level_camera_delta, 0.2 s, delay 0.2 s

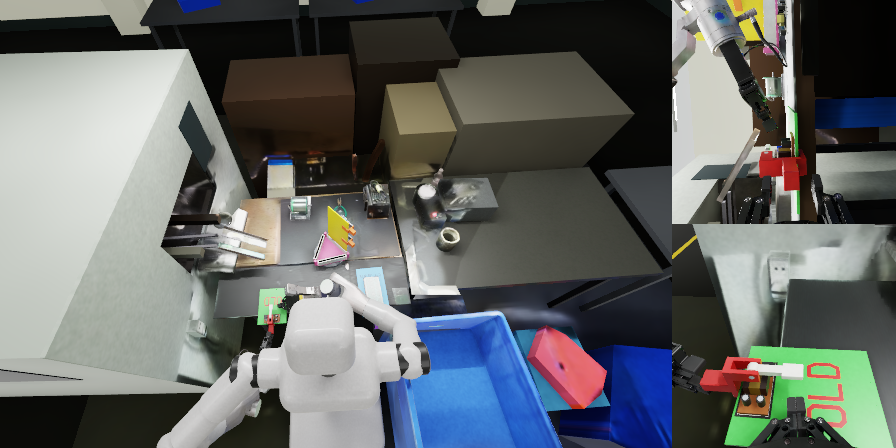R -266 1292 393, -89 42 -14, -16 0 99, 0. L -305 1319 268, 20 1 98, 0 100 -1, 39. Camera 1330, -1 85 53, 100 2 0

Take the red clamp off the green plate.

R500500500 L501499516501499500501
